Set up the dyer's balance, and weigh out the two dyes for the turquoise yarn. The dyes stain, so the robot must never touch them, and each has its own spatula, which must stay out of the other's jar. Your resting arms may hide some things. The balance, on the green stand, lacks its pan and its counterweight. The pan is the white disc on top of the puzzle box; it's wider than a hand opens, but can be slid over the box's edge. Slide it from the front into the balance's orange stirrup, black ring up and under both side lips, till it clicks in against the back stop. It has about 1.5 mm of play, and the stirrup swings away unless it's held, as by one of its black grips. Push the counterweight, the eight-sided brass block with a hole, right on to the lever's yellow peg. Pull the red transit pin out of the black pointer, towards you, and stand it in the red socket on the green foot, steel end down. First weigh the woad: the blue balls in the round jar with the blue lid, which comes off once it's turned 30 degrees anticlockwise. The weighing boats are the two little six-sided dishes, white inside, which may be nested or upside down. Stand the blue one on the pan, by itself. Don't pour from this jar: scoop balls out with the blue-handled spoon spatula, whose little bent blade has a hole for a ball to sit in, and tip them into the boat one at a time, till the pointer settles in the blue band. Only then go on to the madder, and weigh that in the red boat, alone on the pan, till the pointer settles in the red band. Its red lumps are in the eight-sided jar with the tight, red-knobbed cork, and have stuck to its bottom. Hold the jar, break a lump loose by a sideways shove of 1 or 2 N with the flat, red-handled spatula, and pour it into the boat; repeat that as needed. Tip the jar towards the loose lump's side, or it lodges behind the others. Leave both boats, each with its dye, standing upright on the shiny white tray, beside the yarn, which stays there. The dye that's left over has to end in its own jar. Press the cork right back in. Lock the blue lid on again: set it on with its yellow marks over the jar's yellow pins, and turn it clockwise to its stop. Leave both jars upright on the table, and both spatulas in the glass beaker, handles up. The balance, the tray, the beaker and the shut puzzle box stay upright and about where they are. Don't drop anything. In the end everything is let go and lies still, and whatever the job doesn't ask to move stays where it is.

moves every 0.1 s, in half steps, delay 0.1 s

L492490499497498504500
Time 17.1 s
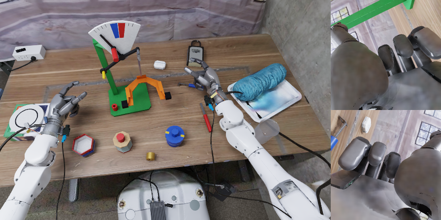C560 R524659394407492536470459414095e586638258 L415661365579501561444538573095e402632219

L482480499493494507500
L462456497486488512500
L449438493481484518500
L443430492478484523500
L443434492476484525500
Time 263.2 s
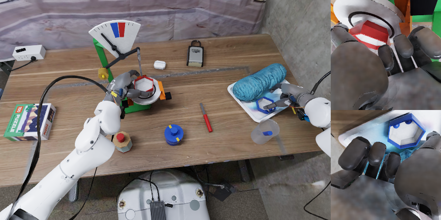C560 R616680365482598511450501414082e619616233 L477657367553577536446498584091e411634242

R481462467501490506500 L492492471
R476452456501488508500 L487488464
R477450452501488508500 L487488462
R476452454501488508500 L484488457
R470450453503488508500 L481488451500502498500
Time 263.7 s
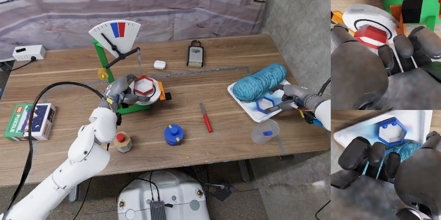C560 R610670356475597509458498409082e620613225 L475655359553577536446498584091e407633236

R468450453503488508500 L477488448
R482468469501492506500 L484494467
R477474475501492506500 L475494464501504496500
R462472468501490506500 L463494450501508494500
R449468460501488508500 L446494442503506496500
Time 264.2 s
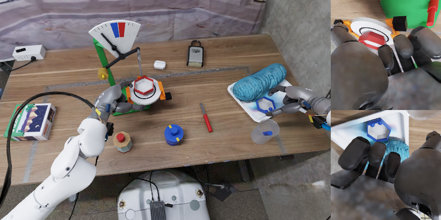C560 R603661347469595508467497406082e620612217 L471653349556576534449500586091e401631225

R471480476501492506500 L463498464
R466486481501492506493 L465516465502504498500
R453486477501492506493 L464528456503508494500
R435484473501488508500 L447544446501506496500
R456490482499492506500 L459536464
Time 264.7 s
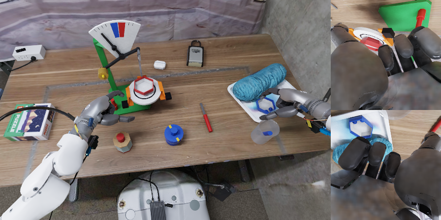C560 R591656341463593506475496403077e619612213 L462654338561572532455499589091e394624208

R456494484499492506495 L463536464498504498496
R442494482501490506495 L464538458501506496500
R424496477501488508500 L450550452501506496500
R446498482501492506500 L465540465
R448498482499492506494 L466544469498502498500
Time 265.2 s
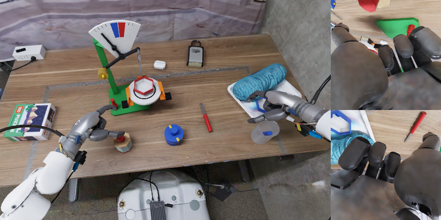C560 R578654337458591503484495401072e618613211 L454663328565570529460500591090e392617196

R440496481499490506494 L468544467501504496500
R424494477501488508500 L461558460500504498500
R448496484501492506500 L470542471
R448498484499492506495 L473542476500502498500
R438496483499490508495 L475544476503504496500
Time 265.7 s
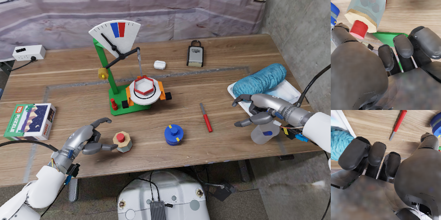C560 R565653333453588500491495401064e617614210 L448673320568569527463500593090e392614191

R422494479501488508500 L468558469500504498500
R447494486501492506500 L479542477
R447496486501492506495 L486528486
R437496487501490506495 L491518491500502498500
R422496481501488508500 L490520488
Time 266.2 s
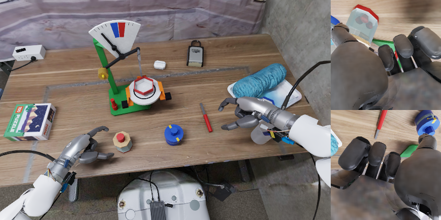C560 R551653329448586496499494400056e616615211 L444682315569567525466500594090e392614190

R449496489501492506500 L491514495
R449500491501492504500 L494504501
R437500491501492506500 L497498504
R421500485501488508500 L497498504
R421504487501488506495 L497498504
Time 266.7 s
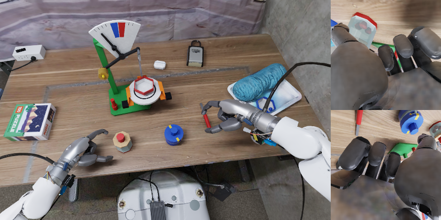C560 R535653325444583492507495400055e616617214 L443684314570567525467500594090e393615190

R421508491501490506495 L499498504
R423508491501490506500
R422510493501490506500
R422512495501492506500 L498498502
R424512497501492506500 L498498502
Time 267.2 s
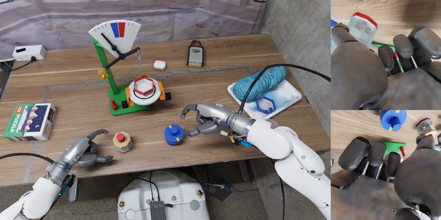C560 R517655323441580488515497401049e614621222 L443684314570567525467500594090e393615190

R424514497501490506500
R423516499501492506500
R425518499499492504500
R425518499499492506500
R423516501501492506500
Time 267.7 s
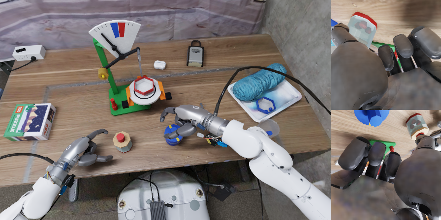C560 R499659323439577485522498402049e609628231 L443684314570567525466500594090e393615190

R425516499501492506500
R424514497501492506500
R423516499501492504500
R423516499499492504500e462524539
R454508499
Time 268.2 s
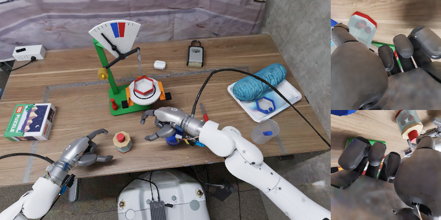C560 R482663322436575481528499404049e600635239 L443684314570567525466500594090e393615190

R462506501501496504500
R459508502
R456510500499496504500
R462506501
R471506502500496502500
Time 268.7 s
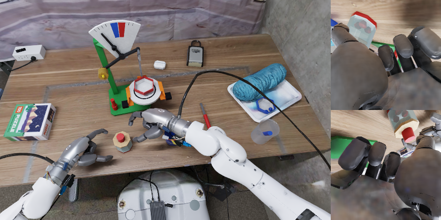C560 R472666322435573479531500405049e594638243 L443684314570567525466500594090e393615190

R476504501
R482504501
R482502501502498502500
R484502502
R484502502
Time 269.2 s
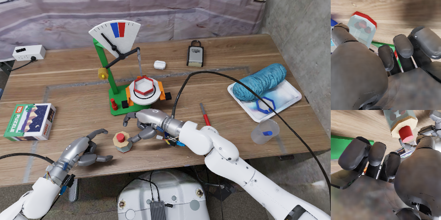C560 R467667322435572478533500406049e591640245 L443684314570567525466500594090e393615190

R484502502
R490500503
R495500503
hold
hold
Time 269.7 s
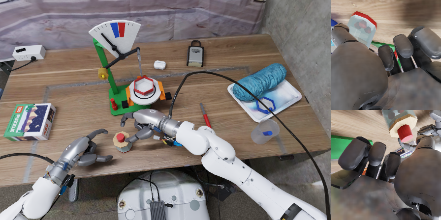C560 R465667322435572478533501406049e589640246 L443684314570567525466500594090e393615190

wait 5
L508502503
L513504506
L529510510500496498500
L538514514
L531510509
L527506510
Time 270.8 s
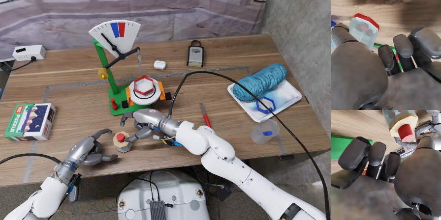C560 R465667322435572478533501406049e589640246 L447686316570567526464500593090e395618191

L527508512500498500500
L529508510
L520502505
L514502504
L515504506
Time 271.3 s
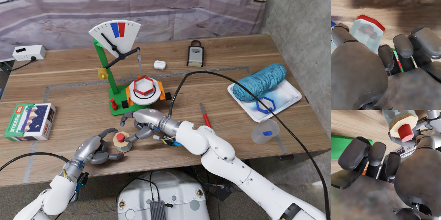C560 R465667322435572478533501406049e589640246 L452688317569567527464500593090e397622192

L517504507
L515504506
L512504504
L512504504
L510504503
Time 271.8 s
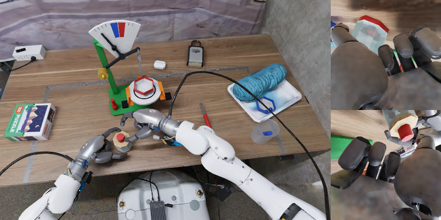C560 R465667322435572478533501406049e589640246 L455689318569567527464500593090e399623193

L508502503500500500460
L504502503500500500460
L502500502500500500460
L502500500500500500460
L502500500500500500460
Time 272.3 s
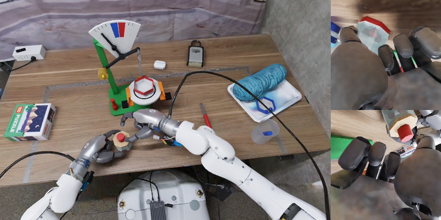C560 R465667322435572478533501406049e589640247 L456690319569567527464500593059e399624193

L502500500500500500460
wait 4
R490510501500496500500
R478520499500492500500
R484516500
R486514498
